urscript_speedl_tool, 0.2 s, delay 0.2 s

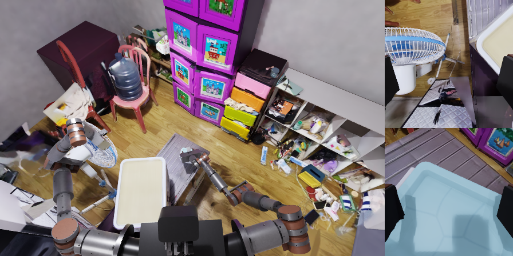R -36 1441 723, -21 71 67, 96 1 29, 72. L -470 968 547, -1 97 26, 76 17 -63, 72. Camera 1548, 0 84 54, 100 0 0

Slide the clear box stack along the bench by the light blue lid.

speedl(in_tool([0.007, -0.003, -0.004, 0.00, 0.00, 0.00]), a=5) # right
rq_move(1) # right
speedl(in_tool([0.000, 0.000, 0.000, 0.00, 0.00, 0.00]), a=5) # left
rq_move(0) # left
